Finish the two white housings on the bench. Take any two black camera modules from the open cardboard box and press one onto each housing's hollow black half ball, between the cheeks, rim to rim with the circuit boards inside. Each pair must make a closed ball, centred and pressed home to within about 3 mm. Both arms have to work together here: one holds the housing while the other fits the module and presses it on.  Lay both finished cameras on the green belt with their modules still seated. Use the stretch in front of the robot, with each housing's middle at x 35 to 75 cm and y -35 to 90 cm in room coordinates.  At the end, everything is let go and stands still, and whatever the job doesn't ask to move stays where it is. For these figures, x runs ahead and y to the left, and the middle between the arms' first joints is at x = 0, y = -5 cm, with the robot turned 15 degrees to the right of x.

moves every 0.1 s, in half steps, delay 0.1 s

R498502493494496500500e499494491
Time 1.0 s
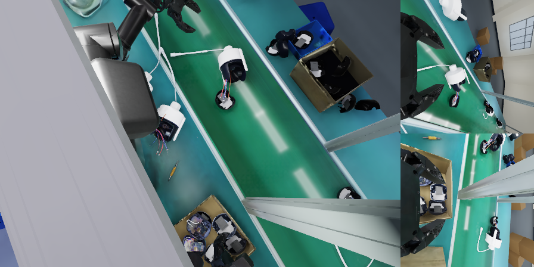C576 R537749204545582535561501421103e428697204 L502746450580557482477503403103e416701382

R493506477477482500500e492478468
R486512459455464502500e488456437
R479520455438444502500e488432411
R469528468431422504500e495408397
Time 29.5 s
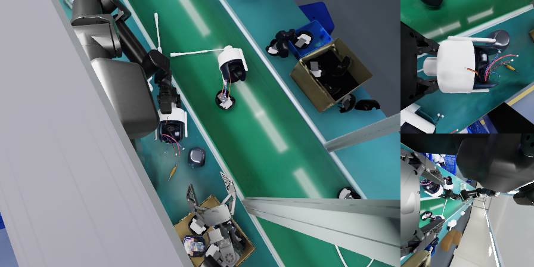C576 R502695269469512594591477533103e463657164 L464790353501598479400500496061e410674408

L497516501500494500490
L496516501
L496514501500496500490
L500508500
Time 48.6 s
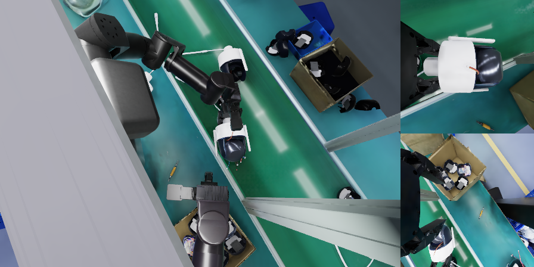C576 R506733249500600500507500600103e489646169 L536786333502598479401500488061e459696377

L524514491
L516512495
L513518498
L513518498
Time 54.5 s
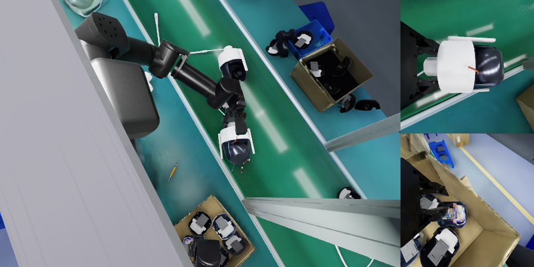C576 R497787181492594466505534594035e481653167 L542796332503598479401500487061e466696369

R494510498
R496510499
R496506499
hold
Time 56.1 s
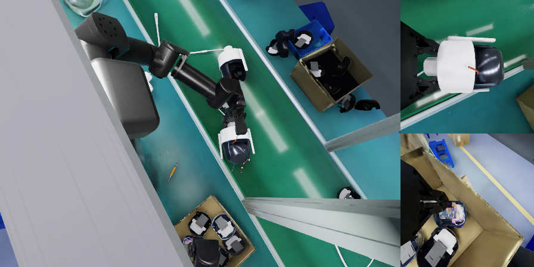C576 R496789181492594467504534594003e481654168 L542796332503598479401500487061e466696369

L500500500500500500540
R504464501 L499458516500500500539
R507428504 L497416535500498500522
R508408515505504504498 L502394545501498498508
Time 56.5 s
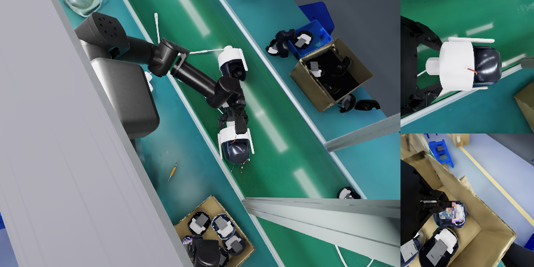C576 R496786181491594467504534594003e481653167 L541793332502598478401499488094e465696370

R507408530511508506498 L501392547
R505416546518514510499 L499400534497500495500
R498424561523518514498 L495408526494500494500
R503434566525520513498 L478420501482500492500
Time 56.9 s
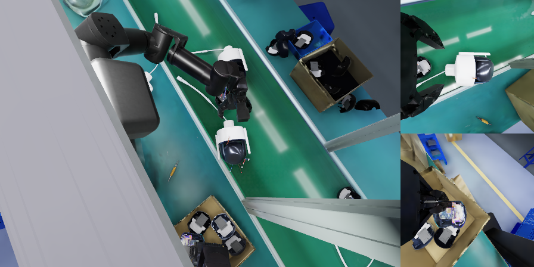C576 R494767189481595477510526596003e480638165 L540771339503597477401500487103e460692383

R503440565525520515498 L467428480472500490500
R507448566526520515498 L460442476471500492500
R515454566525520515498 L461450478473500493500
R515468549518516510498 L472466484481498494500
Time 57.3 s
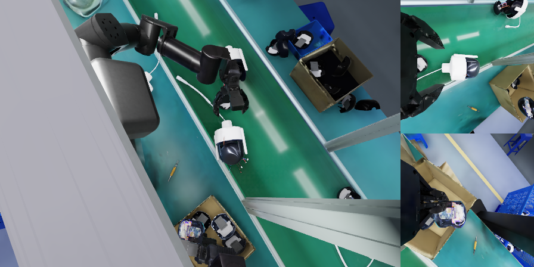C576 R492756201468595496521511597003e480633165 L535758335508592461401503488103e451692391

R512482532513510505499 L481480494489498496500
R506486525511508504498 L485482493491500497500
R508486526509508505498 L489482494491500497500
R507486528509508505498 L487482494491500497500
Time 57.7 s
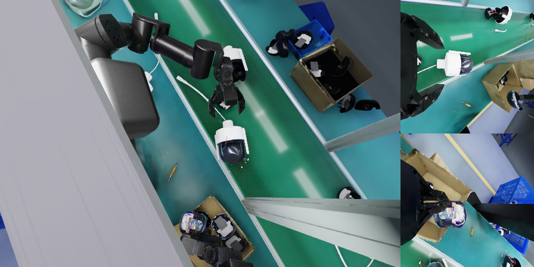C576 R493751210461592510530502595003e480634165 L530752331511586450401505487103e443692393

R507488523509506503498 L489486496492498497500
R507488522509506505498 L491484497492498497500
R508486526509506505498 L489482494491500497500
R507486528509508505498 L489480494491500497500
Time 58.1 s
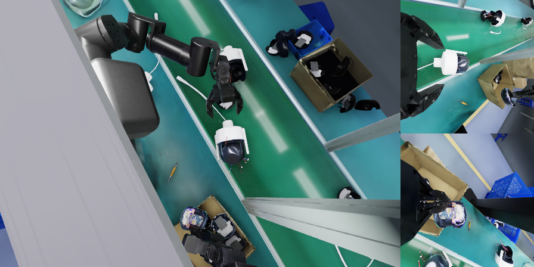C576 R493748215458589517534498594003e481635165 L528749329513582445401506486103e440692394

R506484527509508505498 L487482494492500497500
R506484525511508506498 L487482494491500495500
R507488523509506503498 L489486494493500496500
R507490522508506503498 L488488498494498498500
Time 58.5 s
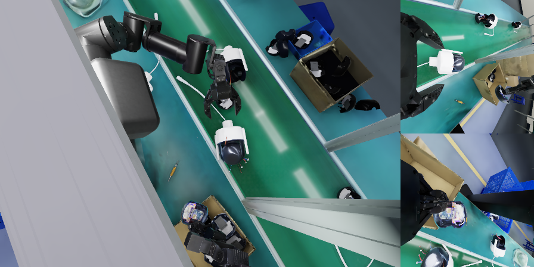C576 R493745219455586525539494592003e481636165 L526745327515578440401508486103e436692395

R506486527509508505498 L490482492492500497500
R506484527511508506498 L489480494491500497500
R506484527511508506498 L487480494491500497500
R506484527509508505498 L487482495491500497500
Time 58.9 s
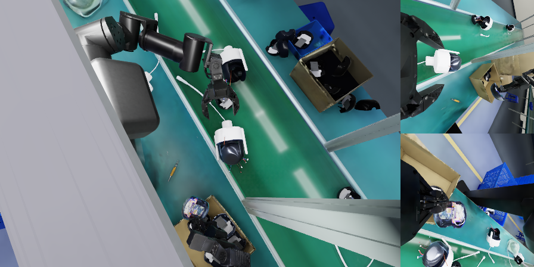C576 R494742225453582533544490589003e481638165 L524742325516574435401509486103e432692395

R505488523507506504498 L489486494492500497500
R506488521509506505498 L491488497494498498500
R506486525511506506499 L489482494492500497500
R506486527509508505498 L487480494491500497500
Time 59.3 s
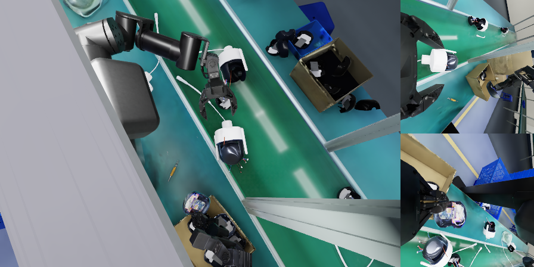C576 R494740229452578539549487586003e482639165 L522739323517570431402509485103e429692395

R503486528509508505498 L487482494491500497500
R501484528511508506499 L487484494491500497500
R500488523509506505498 L491486495494500498500
R504490520507506504498 L489486494494500498500
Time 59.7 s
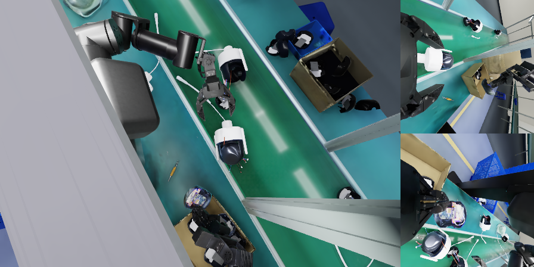C576 R494736235451573548554483582003e482640166 L519736321518564426402510485103e425692395

R504486525509508505498 L488482492491500497500
R502484526510508508498 L487482494491498497500
R501486528510508508498 L487482494492498497500
R501486528511508506499 L485482493492500497500
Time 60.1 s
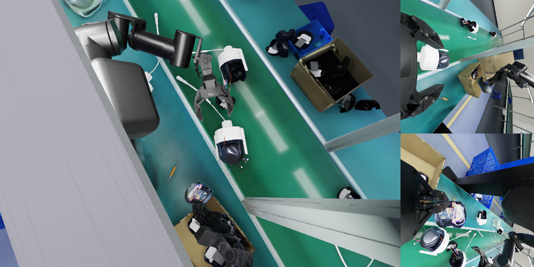C576 R495734239450568554559481579003e482641166 L518733319520560422402511484103e422692395

R501488522509506505498 L489486494493500496500
R502488520509506505498 L491486497492500497500
R502486524509508505498 L487484494492500497500
R503486528508508507498 L487482494491500497500
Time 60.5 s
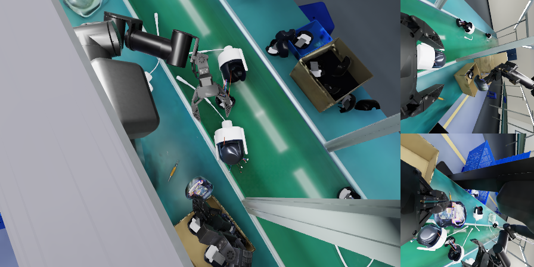C576 R495731244450562561564478574003e483643166 L515729317521554418402512483103e419692395

R501484528510508508498 L486482491491500497500
R500484530511508506498 L487484494492500497500
R501488522509506505498 L489484494492500497500
R500488523509506505499 L492484493492500497500
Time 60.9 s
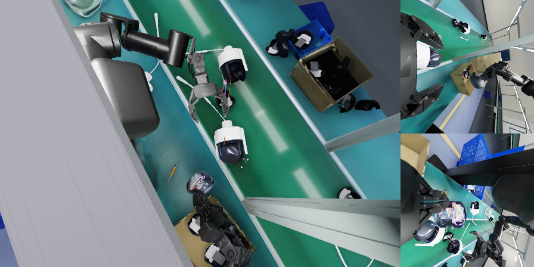C576 R495728249451556567568477569003e483644166 L513726315522548415402513482103e416692394

R502486526508508507498 L490484492492500497500
R501484528510508508498 L489480490491500497500
R501484528511508506498 L488480492491500497500
R501484528511508506499 L486482491491500497500
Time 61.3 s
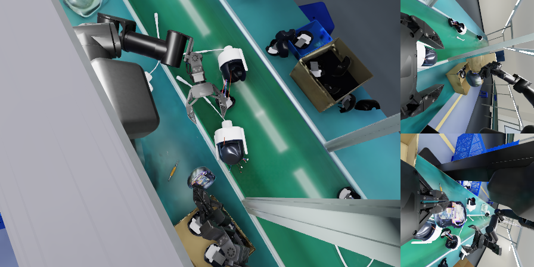C576 R496725254452549573573476564003e483646166 L511722313522542412403514482103e413692393

R500486523509506505498 L490486492492500497500
R500486525509506505499 L490484492492500497500
R502484526510508508499 L490480492491500495500
R501482528510508508498 L488480492491500495500
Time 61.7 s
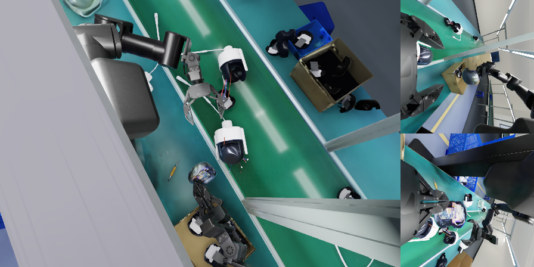C576 R496722259454542578577475559003e483647167 L508719311523536410403515481103e410692392

R501484528511508506498 L488484492492500497500
R501482528511508506498 L489482490491500497500
R499486523508506507498 L490484492492500497500e484506486
R500486523508506507498 L492486493492498499500
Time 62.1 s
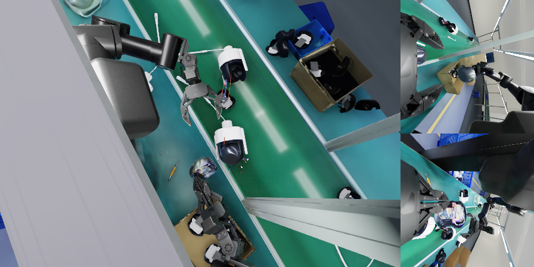C576 R496719264457535583581475553003e483649167 L506716309524529407403516480103e407693391

R501484528511508506498 L493482489492500497500
R501482528511508506498 L492480487491500497500
R499482527510506508498 L492480487491500497500
R501482528510508508498 L491482489491500497500
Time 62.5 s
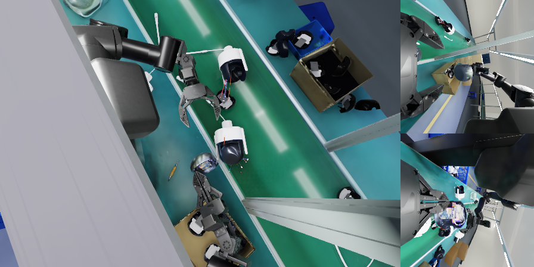C576 R496717268459529587585476548003e483651167 L505713307524524406403516479103e405694388

R500486523509506505498 L494484492492500497500
R500486523509506505498 L499484489492500497500
R504484527511508506498 L501482485492500497500
R501482528510508508498 L501482484491500497500
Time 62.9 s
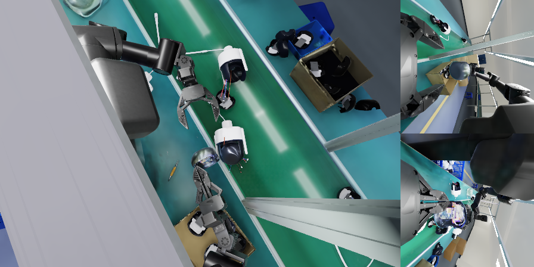C576 R497714273462522590588477542003e483653168 L504709305525518405404516478103e404695386

R500484525510506508498 L501484485491500497500
R500486523509506505498 L502486488492500497500
R502488520507506504498 L502488488494500498500
R501488515505504504498 L503488491
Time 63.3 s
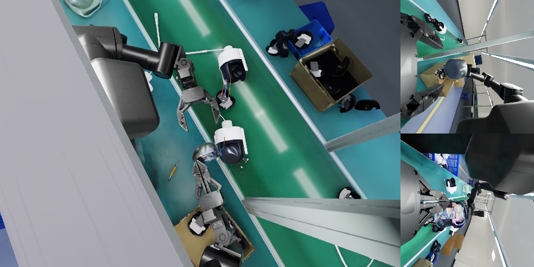C576 R497711278466514593591478536003e483655169 L504706302525511404404516477103e404697384

R501490515507504504498 L503490491494500498500
R501490515508506503498 L503488491495500496500
R501492515506506502498 L503490491
R501492511503502503498 L503490492496500499500
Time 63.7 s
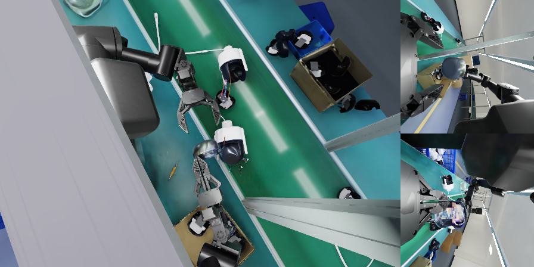C576 R497709281470509595593479532003e483657169 L504704299525507404404517476103e405698382

R500490513505502504498 L502490494
R501492511506504502498 L502492494496500499500
R501492511 L502494494
R499494508504502501498 L502494494497500497500
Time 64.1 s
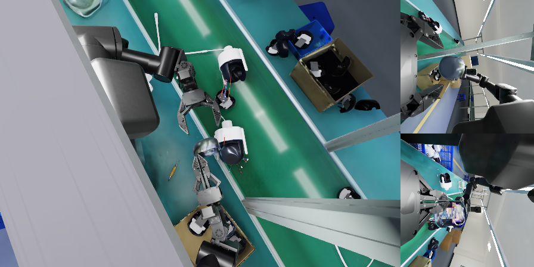C576 R497708283471506596594480529003e483658170 L505703298525505403404517476103e405699381

R501492509 L502494494
R501494509503502503498 L502496494498500499500
R503494510503504503498 L502494494
R502492511503504503498 L504494495498500499500
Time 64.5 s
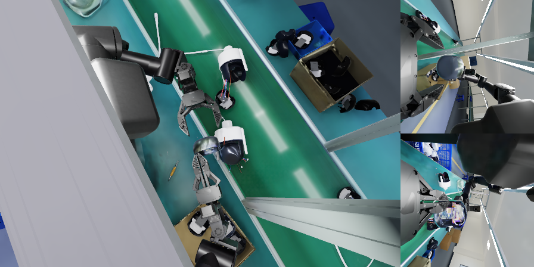C576 R497707285472504596594481528003e483659170 L505702297526502403405517475103e405699380

R501492511504502501498 L502492494497502497500
R501492511506502502498 L502492494
R501492509 L501494496498500499500
R502496507503504503498 L501494496
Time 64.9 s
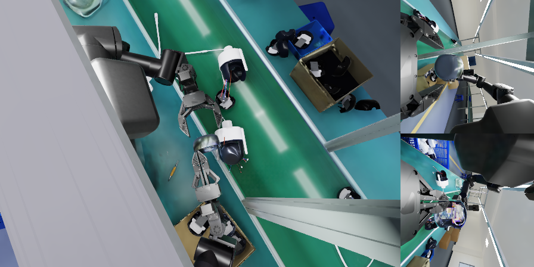C576 R497706286473502596595482527003e482660170 L505701296525501403405518475103e406700379

R503496505 L501496498
R501496503
R501496503
hold
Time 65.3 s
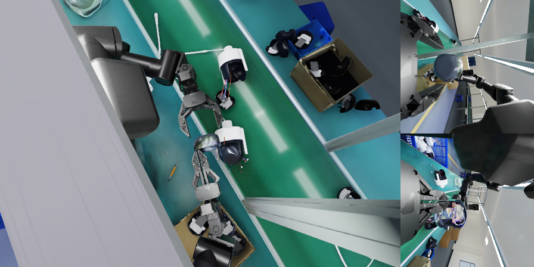C576 R497706287475501597595483525003e482661170 L506700295525500403405517475103e406700378

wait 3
L503498484496500499500
L507496473
L508498471
L505498485
L505498487
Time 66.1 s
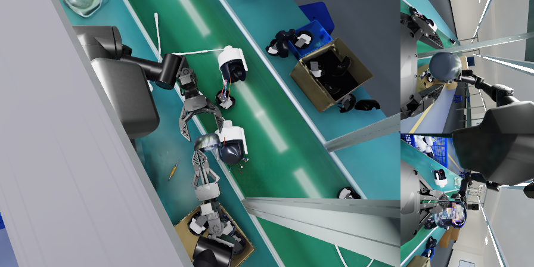C576 R497705287475500597595483525003e482661170 L506699292525498403405517475103e407702376

L505498485498500499500
L504498482
L505500485
L505502485
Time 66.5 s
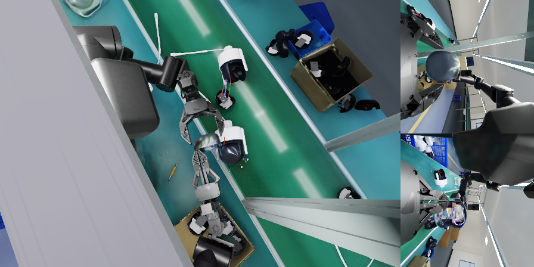C576 R497705287475500597595483525003e482661170 L507699289525497403405517475103e408703375

L505502485
L504502489
L503502497
hold
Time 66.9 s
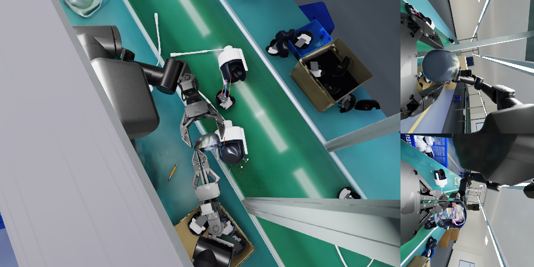C576 R497705287475500597595483524003e482661170 L508698286525497403405517475103e409703373

hold
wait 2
L503502499500500500460
L501502498500500500460
L500500500500500500460
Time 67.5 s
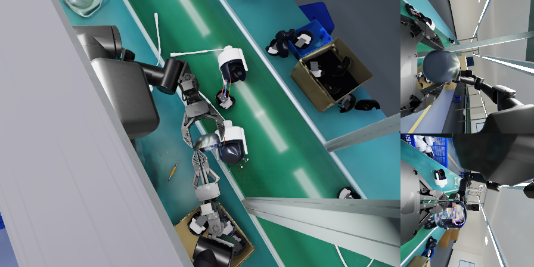C576 R497705287475500597595483525003e482661170 L508699286525497403405517475098e409704373

L499498497500500500460
L499498497500500500460
L497498497500502500460
L497498497
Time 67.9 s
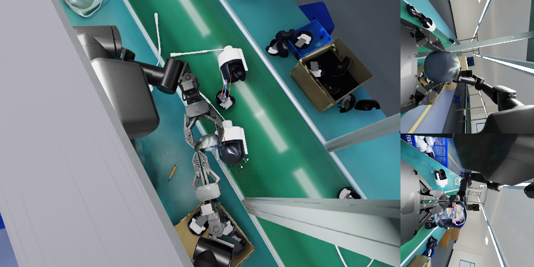C576 R498706287475501597595483524003e482661170 L508699286525498403405517475086e409704373

L499498497
L497498497
L497498497
R497498501500498500540 L497500497
R497498501500498500540 L497500497
R506472464501498498540
